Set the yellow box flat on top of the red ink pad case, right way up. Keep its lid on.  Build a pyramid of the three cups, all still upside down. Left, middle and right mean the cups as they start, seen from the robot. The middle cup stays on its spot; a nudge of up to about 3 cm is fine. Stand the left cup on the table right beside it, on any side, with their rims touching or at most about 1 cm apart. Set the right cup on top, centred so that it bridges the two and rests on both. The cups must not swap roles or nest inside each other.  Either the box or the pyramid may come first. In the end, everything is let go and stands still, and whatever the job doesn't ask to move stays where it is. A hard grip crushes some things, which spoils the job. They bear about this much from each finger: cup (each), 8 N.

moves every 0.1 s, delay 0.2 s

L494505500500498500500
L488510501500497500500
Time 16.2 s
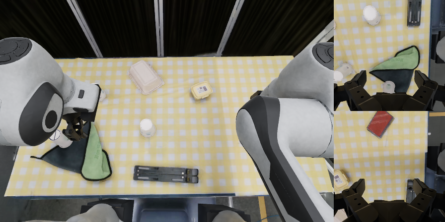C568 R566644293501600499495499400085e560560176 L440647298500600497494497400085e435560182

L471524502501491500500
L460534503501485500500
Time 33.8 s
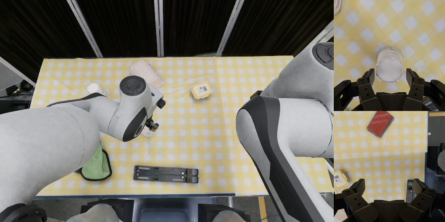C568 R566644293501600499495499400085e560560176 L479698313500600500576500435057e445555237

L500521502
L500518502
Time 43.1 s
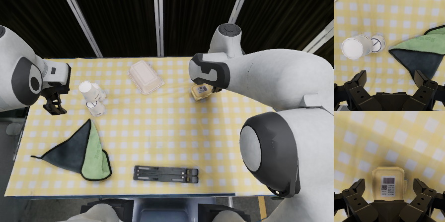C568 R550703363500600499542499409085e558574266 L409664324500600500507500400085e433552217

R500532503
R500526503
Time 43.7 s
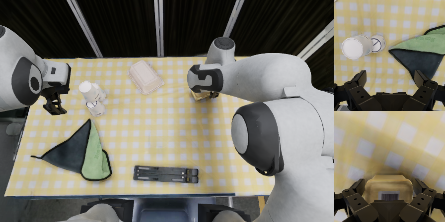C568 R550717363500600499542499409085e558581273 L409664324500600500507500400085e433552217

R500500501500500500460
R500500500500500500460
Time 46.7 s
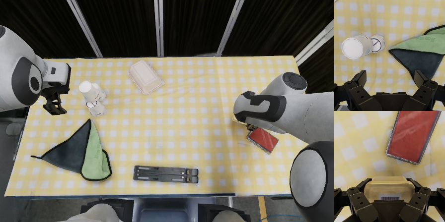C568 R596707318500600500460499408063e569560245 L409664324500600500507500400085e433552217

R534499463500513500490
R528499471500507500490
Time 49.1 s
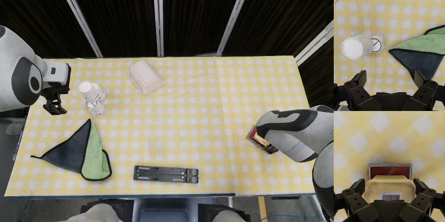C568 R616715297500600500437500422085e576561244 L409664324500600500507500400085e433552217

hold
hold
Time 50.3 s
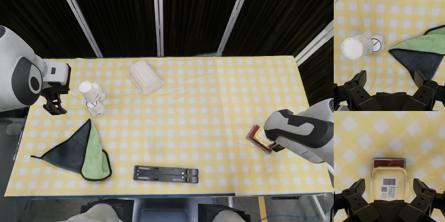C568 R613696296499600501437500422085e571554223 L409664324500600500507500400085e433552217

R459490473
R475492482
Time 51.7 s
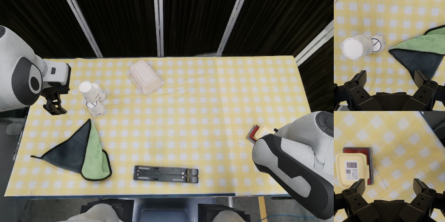C568 R596691283500600500437500422085e565553199 L409664324500600500507500400085e433552217

hold
hold
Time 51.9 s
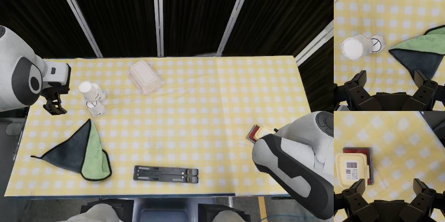C568 R596691283500600500437500422085e565553199 L409664324500600500507500400085e433552217

hold
hold
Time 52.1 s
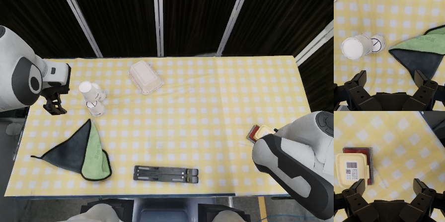C568 R596691283500600500437500422085e565553199 L409664324500600500507500400085e433552217

done
